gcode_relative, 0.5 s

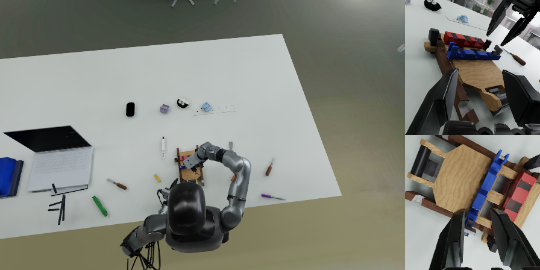R 273 -12 85, -13 35 -93, 87 48 6, 27. L 188 64 65, 88 -47 -7, -42 -83 36, 48. Camera 24 -35 1083, 38 -3 -93, -7 -100 0

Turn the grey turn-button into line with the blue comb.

T1 G91 G1 X0.5 Y-8.0 Z1.4 A-5.5 B-4.9 C18.8 S27.8
T2 G91 G1 X0.0 Y0.0 Z0.0 A0.0 B0.0 C0.0 S49.7
